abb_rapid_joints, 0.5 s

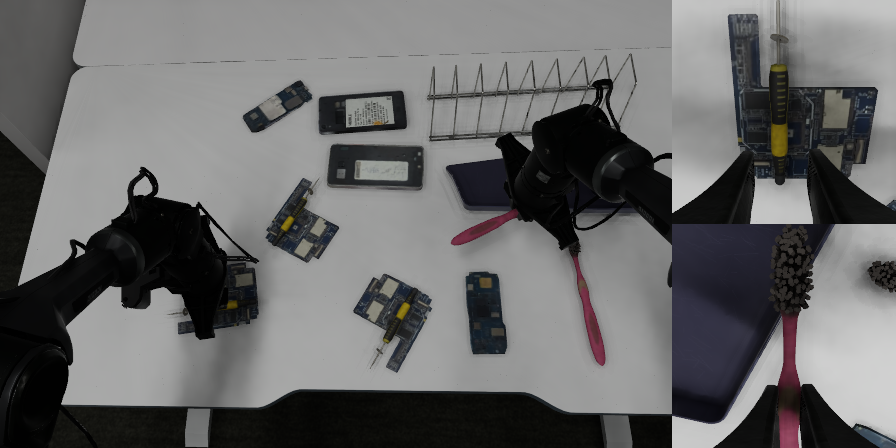R joints 19 113 -76 -2 51 84, 379 -181 76, 13 2 -99, -88 -45 -12, 12. L joints -13 96 -47 -1 45 -112, 256 244 61, -1 0 -100, 99 16 -1, 28. Camera -4 4 858, 41 9 -91, 4 -100 -8
T_ROB_R: MoveAbsJ [19.1,113.4,-76.2,-2.5,50.7,83.8], vmax, fine, tool0;
T_ROB_R: g_MoveTo 11.8;
T_ROB_L: MoveAbsJ [-13.1,95.9,-46.6,-0.9,45.0,-111.8], vmax, fine, tool0;
T_ROB_L: g_MoveTo 28.0;

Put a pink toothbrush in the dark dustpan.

T_ROB_R: MoveAbsJ [15.0,124.7,-97.9,-7.0,56.3,109.6], vmax, fine, tool0;
T_ROB_R: g_MoveTo 5.1;
